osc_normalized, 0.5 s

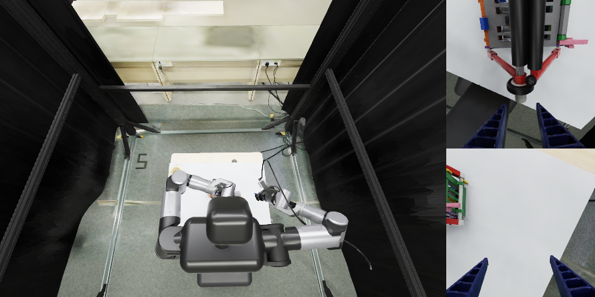R 285 -269 191, 42 28 -86, 50 -86 -4, 75. L 205 -39 209, 0 1 -100, 51 -86 -1, 37. Camera 40 -1 1440, 42 -1 -91, -2 -100 1

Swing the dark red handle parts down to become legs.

[0.000, 0.000, 0.000, 0.000, 0.000, 0.000, -0.45, -0.004, -0.004, -0.059, 0.000, 0.000, 0.000, 0.30]
